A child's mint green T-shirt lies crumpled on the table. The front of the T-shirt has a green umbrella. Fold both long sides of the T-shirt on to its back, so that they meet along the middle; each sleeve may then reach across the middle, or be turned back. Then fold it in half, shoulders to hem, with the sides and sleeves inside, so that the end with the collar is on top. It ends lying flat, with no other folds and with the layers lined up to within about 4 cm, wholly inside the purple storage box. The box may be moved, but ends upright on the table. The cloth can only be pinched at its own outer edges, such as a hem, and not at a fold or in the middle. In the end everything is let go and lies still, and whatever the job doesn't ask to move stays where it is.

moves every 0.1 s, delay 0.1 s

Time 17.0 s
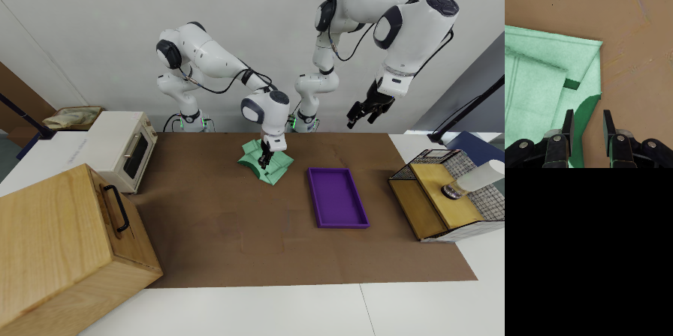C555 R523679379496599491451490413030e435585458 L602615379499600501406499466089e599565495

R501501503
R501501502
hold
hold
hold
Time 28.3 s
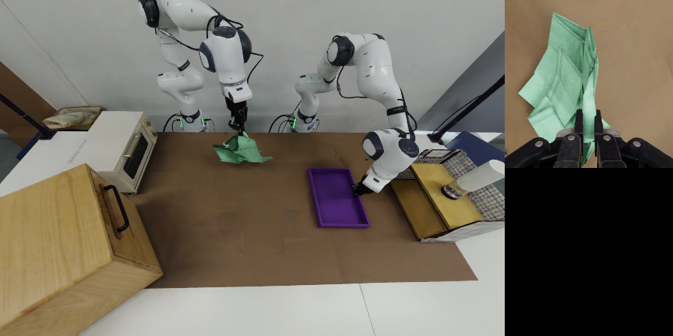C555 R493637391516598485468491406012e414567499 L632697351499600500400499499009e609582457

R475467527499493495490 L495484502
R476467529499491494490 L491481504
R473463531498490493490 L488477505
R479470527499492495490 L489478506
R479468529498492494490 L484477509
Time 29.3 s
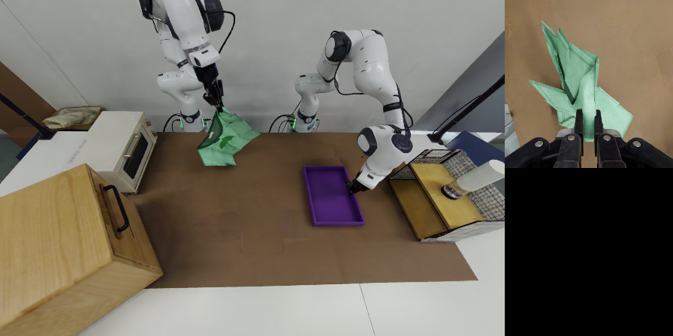C555 R474617402528595484481489402012e404568520 L624694353499600499400499497009e606579461

R479464531498489492490 L467478518
R485469526498491493490 L473479515
R485467528498490493490 L470480516500500500491
R484466529499489493490 L468481517
R482462530499488492490 L462482519500499500491
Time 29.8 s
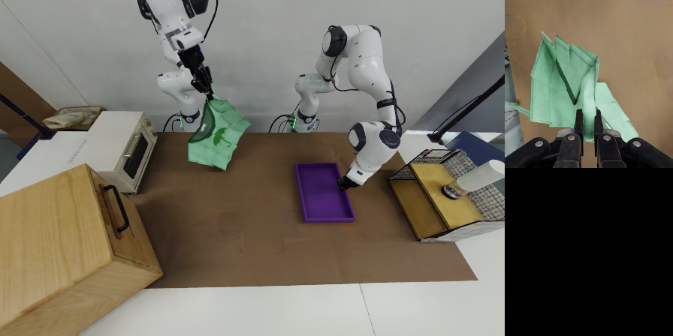C555 R465607408535592485489489401012e399571526 L613692357499600501400499496009e603576464

R487468525499490493490 L470483515
R487464525499489493490 L469483515
R487461525499488493490 L468483515498500499491
R485455526499486493490 L463483515
R490462522499488494490 L471483511
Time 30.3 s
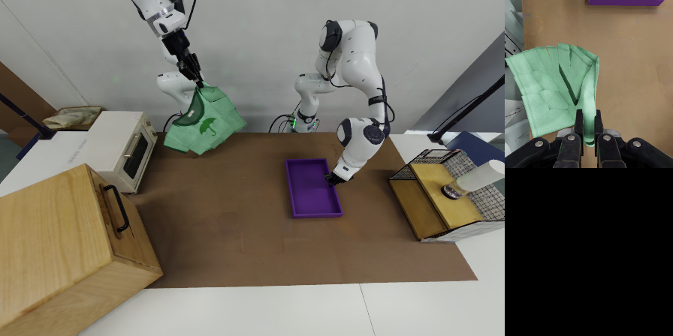C555 R455597414543590489499488401012e394572530 L599692363499600502400499494009e600574469

R489460522499488494490 L469483511497500500491
R488458523499487494490 L469484512
R485453525499485493490 L464484513497499500491
R490460521499488494490 L472484510
R489458521499487494490 L472485509
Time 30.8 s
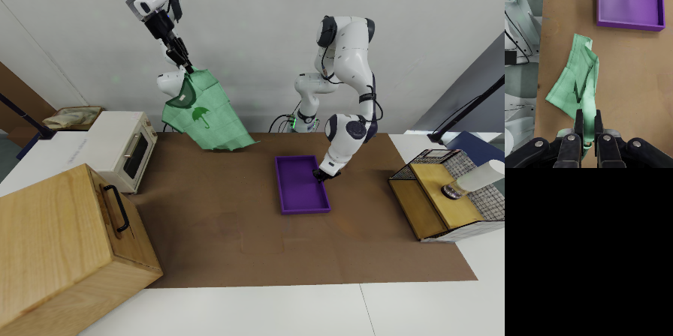C555 R448587419548587493508487401012e391573530 L588692368499600502400500493009e598572472

R488456522500486494490 L473486508497500500491
R485452524500484494490 L471487509497499500491
R491459518500487495490 L477486506497500500491
R490458516499486495490 L477488505497500500491
R490458517499485495490 L479490505497500500491
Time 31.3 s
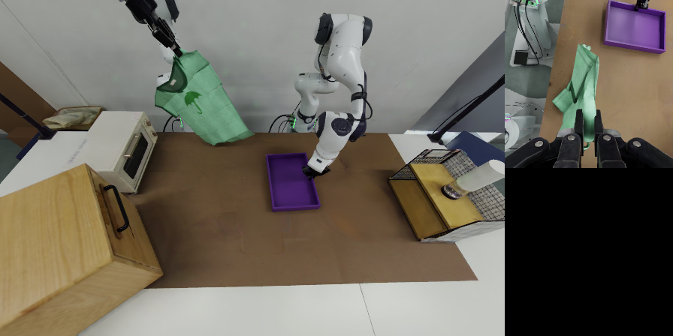C555 R440576424553585498518487403012e388573528 L578693372499600503400500492009e595571474

R489457517499485495490 L480491504497500500491
R489458516499487495490 L482492503497500500491
R491461514499488496490 L486493502497501500491
R494466513499489497490 L489494502
R497470512499490497490 L491494501
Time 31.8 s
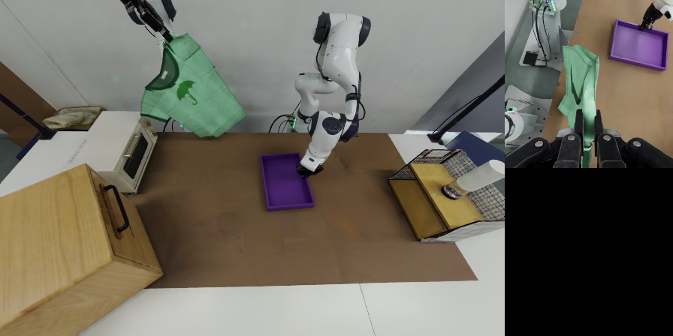C555 R434566428556583505529486405012e387571523 L573695374499600502400499490009e594571474

R499473511499491497490 L493495501
R500476510499491497490 L495496500
R500477510499492497490 L495498500
R500478511499492497490 L496499499
R501480510499493498490 L496500499
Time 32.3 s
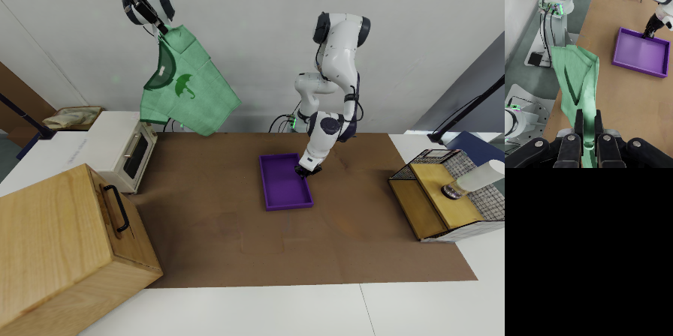C555 R432562429557582507533486407012e387571520 L572696374499600501400499490009e594571474

R502481510499494498490 L496501499
R504483509499494498490 L496501498
R504485509499494498490 L496501498
R504486509499495498490 L496500497
R504486509499495498490 L496499497
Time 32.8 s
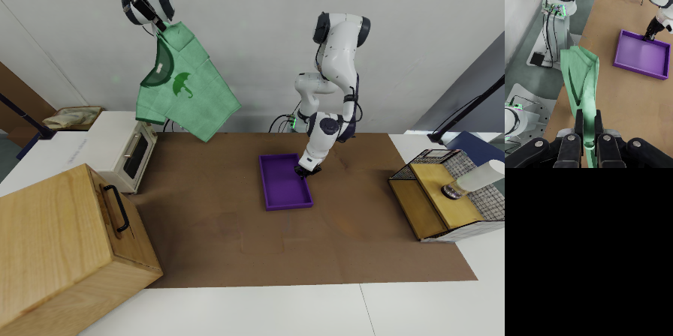C555 R431561429557582508534486407012e387570518 L572697375499600501400499490009e594571474

R505486509499495498490 L496499497
R503488507498496498490 L496499497
R502492504 L496499497
R501497501 L496499497
L496499497
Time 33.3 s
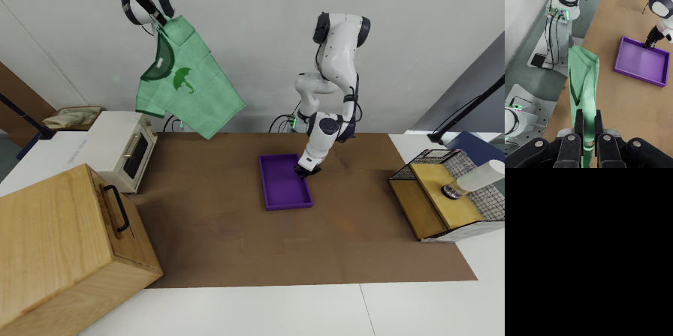C555 R432557432558581509538484409012e387570518 L572697374499600500400499491009e594571474

L498499498
L499499498
L500499498
L500499498
L500499498
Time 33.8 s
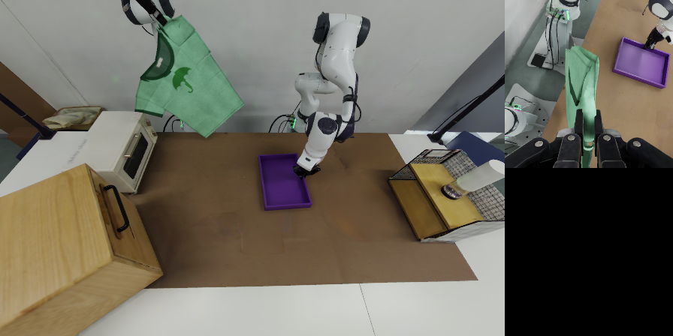C555 R432558431558581510538484409012e387570517 L571697374500600500400500492009e594571474

L500499498
L500499498
L500499498
L500499498
hold
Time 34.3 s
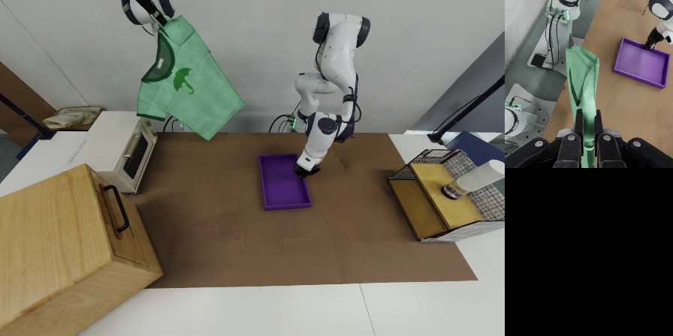C555 R432558431558581510538484409012e387570517 L571697374499600500400499492009e594571474

hold
hold
hold
hold
hold
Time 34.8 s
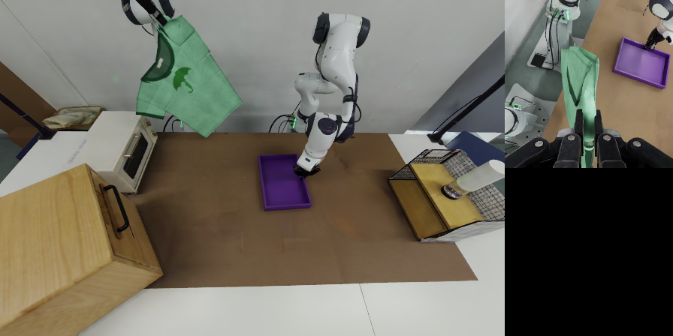C555 R432558431558581510538484409012e387570517 L571697374499600500400499492009e594572474

hold
hold
hold
hold
hold
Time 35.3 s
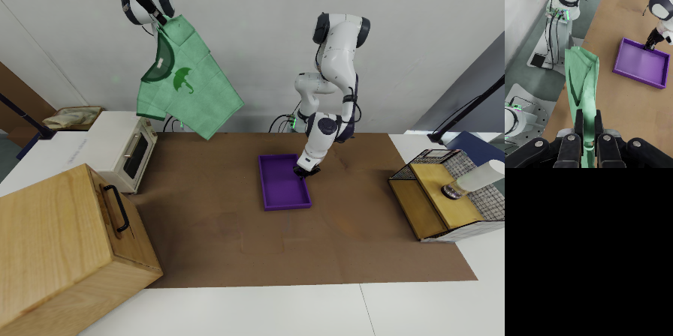C555 R432558432558581510538484409012e387570517 L571697374499600500400499492009e594572474

hold
hold
hold
hold
hold
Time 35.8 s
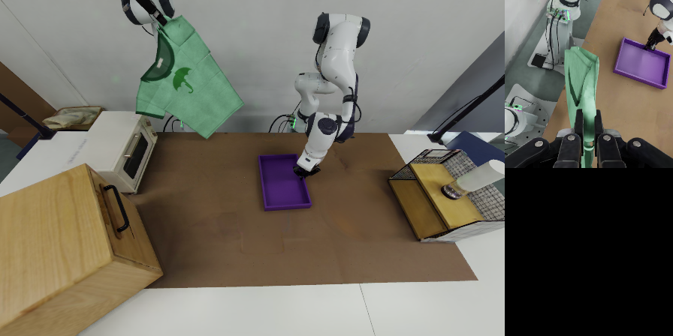C555 R432558432558581510538484409012e387570518 L571697374499600500400499492009e594572474

hold
hold
hold
hold
hold
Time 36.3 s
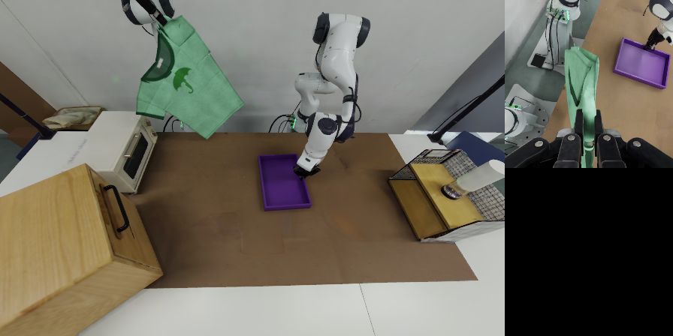C555 R432558432558581510538484409012e387570518 L571697374499600500400499492009e594572474

hold
hold
hold
hold
hold
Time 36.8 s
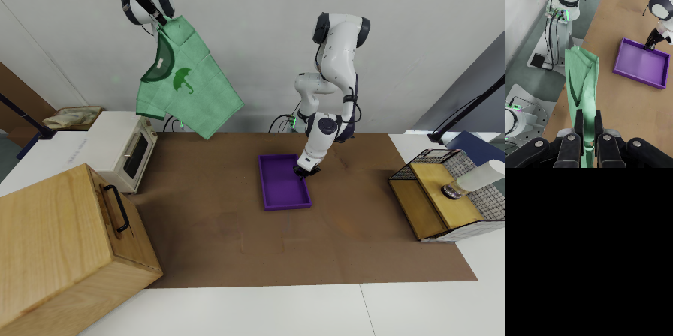C555 R432558432558581510538484409012e387570518 L571697374499600500400499492009e594572474

hold
hold
hold
hold
hold
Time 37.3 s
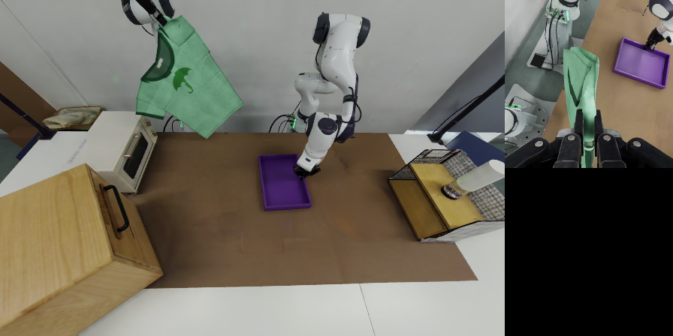C555 R432558432558581510538484409012e387570518 L571697373499600500400499492009e594572474

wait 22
R500504499
R501507498501500501490
R504518494501501502490
R505527491501501503490
R507537488501501504490
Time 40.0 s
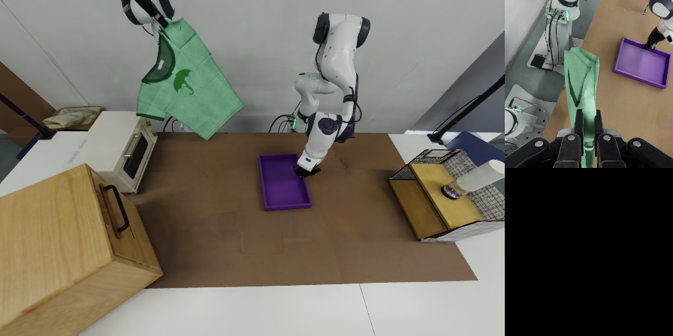C555 R434562429557581510537485408012e387570518 L571697374499600500400499492009e594572474

R507544487500501504490
R505541489500501504490
R504543490499500504490
R503545489499500504490
R504547488499500504490
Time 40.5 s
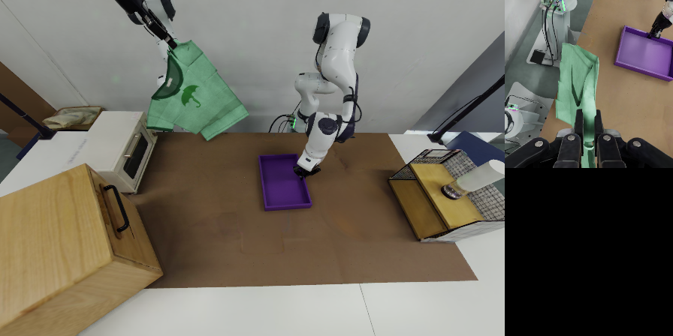C555 R438575424554583510535488407012e387571521 L571697374499600500400499492009e594572474

R501536492499500503490
R501536491499500503490
R502538490498500504490
R503543487498500504490
R501533491499499503490
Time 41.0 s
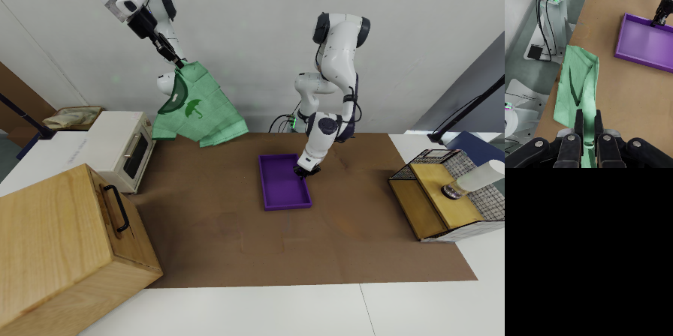C555 R441589420552585510533490406012e388571522 L571697374500600500400500492009e594571474

R502534490499499503490
R503536487499499504490
R505541483499499505490
R502532487499499504490
R503533484499499504490
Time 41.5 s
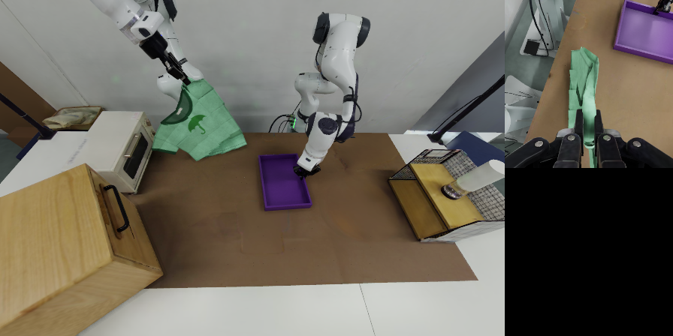C555 R446603415549587509532492406012e389571522 L571697374500600500400500492009e594571474

R504534481499499504490
R506539477499499505490
R503530482499498504490
R505531480500498505490
R506532478500498505490
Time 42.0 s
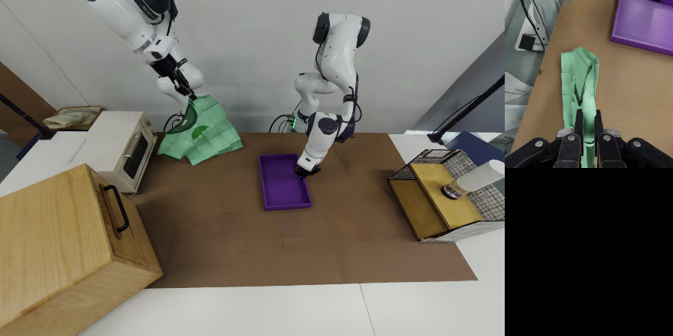C555 R449614410547588509531493405012e391569519 L571697374500600500400500492009e594571474

R508537474499499505490
R505529479499498504490
R506531479500498504490
R507532477500498505490
R510536474500498505490
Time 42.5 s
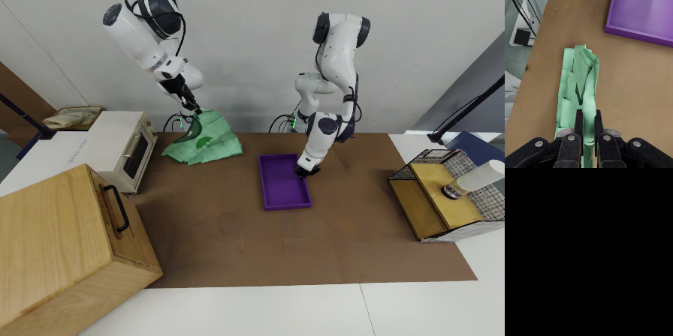C555 R453625402543590508529495404012e394568513 L571697374500600500400500492009e594571474

R507528480500498504490
R508530479500497504490
R509531477500498504490
R512535474499498505490
R509528480500497504490
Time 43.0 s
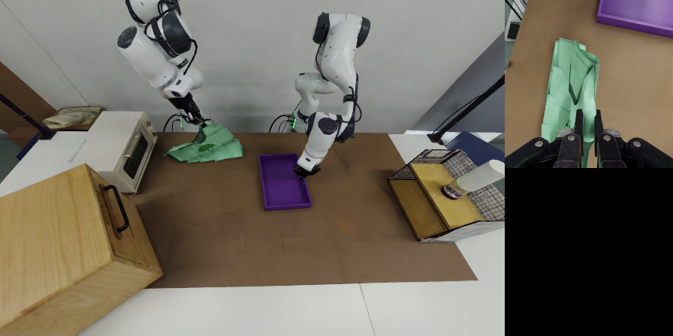C555 R458638394539592508528496404012e399567504 L571697374500600500400500492009e594571474

R510530479500497504490
R511532476499498504490
R513535472499498505490
R510527478499498504490
R511528477500498504490
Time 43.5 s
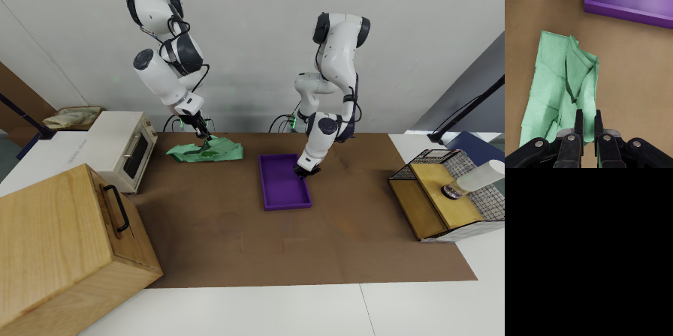C555 R462648388536593507527497404012e403566497 L571697374500600500400500492009e594571474

R512529474499498505490
R514532470499498505490
R511525475499498504490
R512527473499498505490
R513529471499499505490
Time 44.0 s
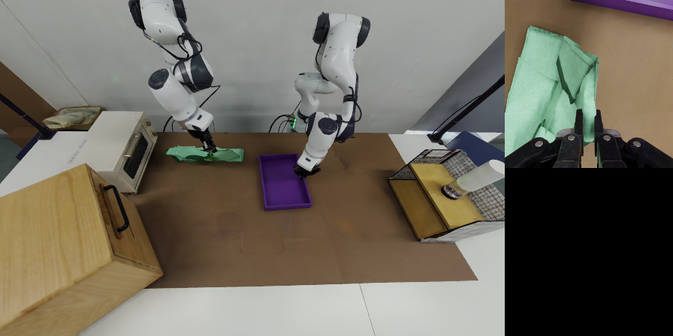C555 R467660380532594505527496404012e409568487 L571697374500600500400500492009e594571474

R515532468499499506490
R511525474499499505490
R512528473499499506490
R513530471499499506490
R514532469499499506490
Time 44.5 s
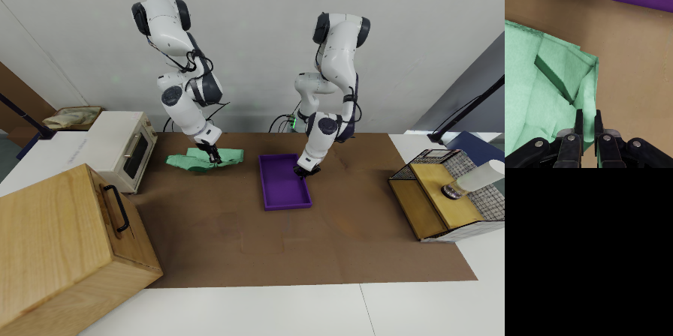C555 R472669373529596503527495404012e414570479 L571697374500600500400500492009e594571474

R516536467499499507490
R517539465498499507490
R515535467498499506490
R516535467498499506490
R515533468499499506490
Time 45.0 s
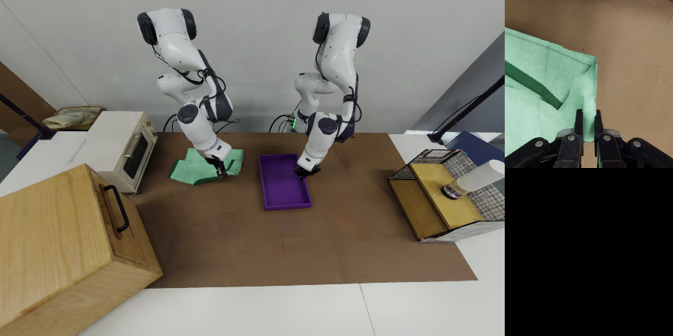C555 R478682365524597501527494404012e421575468 L571697374500600500400500492009e594571474

R512527472499499505490
R511525474499498505490
R509522476499498504490
R508519478499498504490
R507515481499498504490
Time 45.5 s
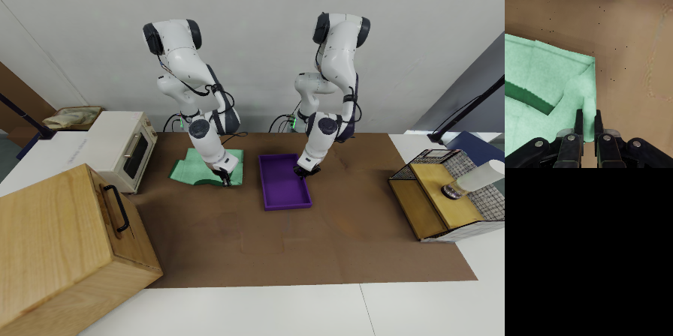C555 R482691358521598500527494404012e426580460 L571697374500600500400500492009e594571474

R506513483499499504490
R505512485499499503490
R504511486499499503490
R503511487499498503490
R503510488499498503490
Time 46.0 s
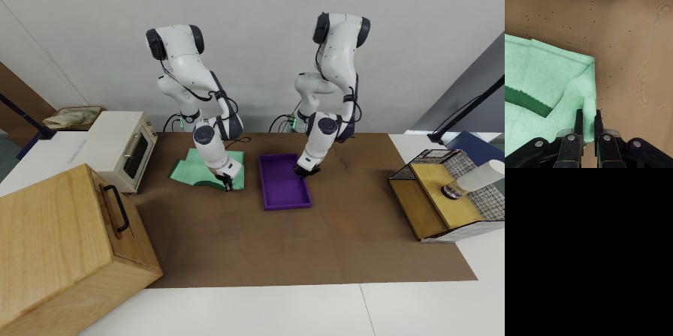C555 R484694355519598499527493404012e428583457 L571697374500600500400500492009e594571474

R503509488499498503490
R503509488499499503490
R502508490500499503490
R501506491500499503490
R500505492500499503490
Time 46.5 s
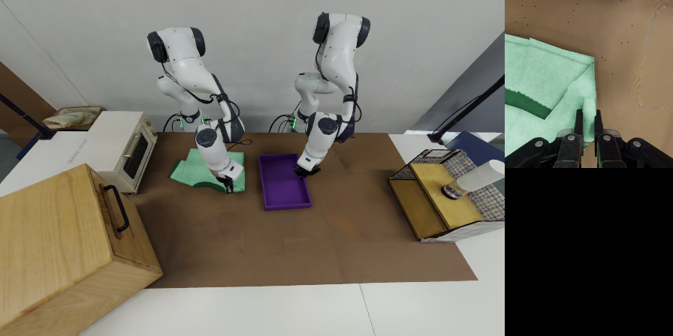C555 R485696353519598498527493404012e429584456 L571697374500600500400500492009e594571474

R500504493
R500504494
R500504494
R500504495
R499503497
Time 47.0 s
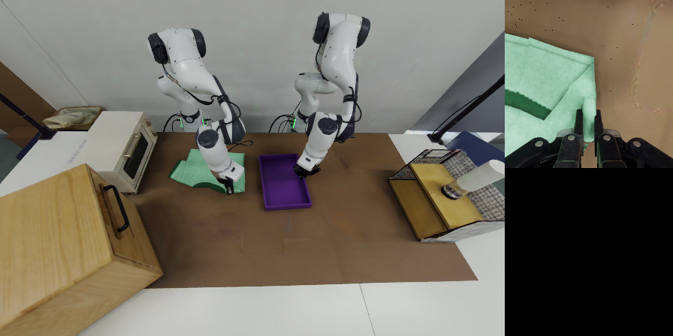C555 R485697352517598497528492404012e430585455 L571697374500600500400499492009e594571474

R499501499
hold
R498498501
R498498502
R498499502
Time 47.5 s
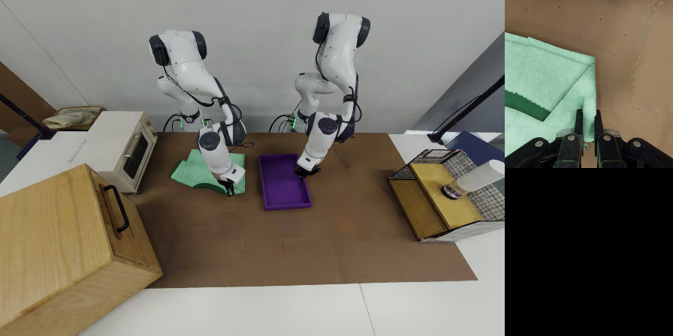C555 R485697351516599498529494404012e431586454 L571697374500600500400499492009e594571474

R499499502
R500499502
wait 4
R499499501500500500533 L500500500500499500536
R499499501500500500533 L500500500500499500536
R499499502500500499533 L500500500500499500536
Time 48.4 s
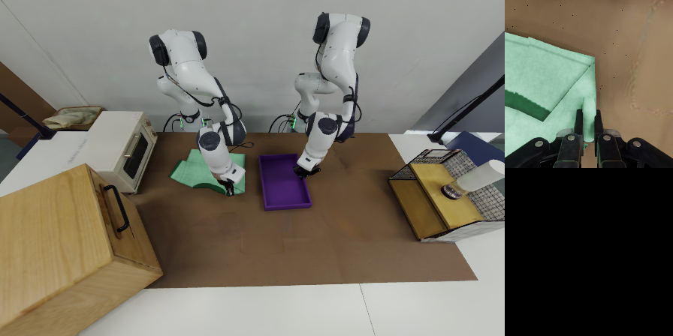C555 R485697351516599498529494404022e431586454 L571697374499600499400499492021e594571474

R499499502500500499522 L500500501500499500524
R499499502500500499510 L501500502501499500511
hold
L501501502
R499500502 L501501502
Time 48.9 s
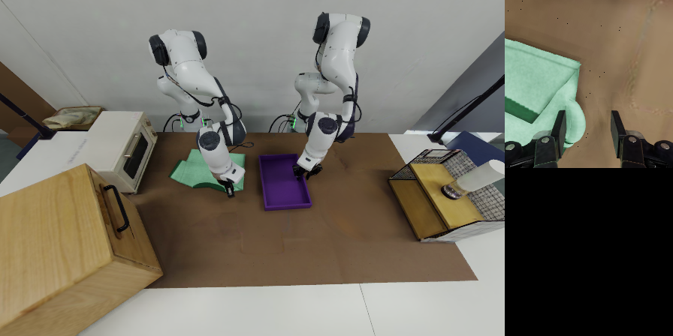C555 R485697351516599498529493404045e431586454 L571697373499600499400499492045e594571474

L501501502
L501501502
L501501502
L501501502
R501496499 L501496502
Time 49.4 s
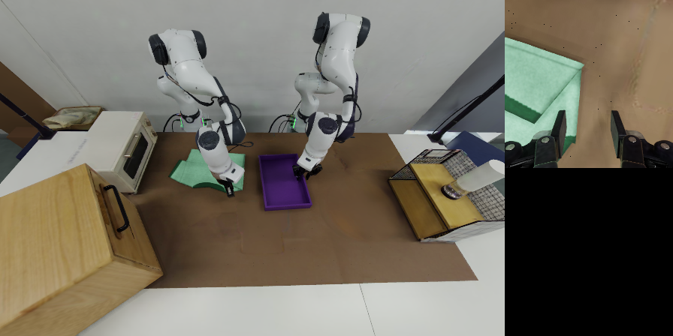C555 R484697352516599499528494404045e430585455 L571697373499600499400499492045e594571474

R502491499 L501491502
R499481500 L497479500500501499500
R495471501500501501500 L493469499500503499500
R482466504500504502500 L480463496500508499500
R470464507500508503500 L467463494500512499500
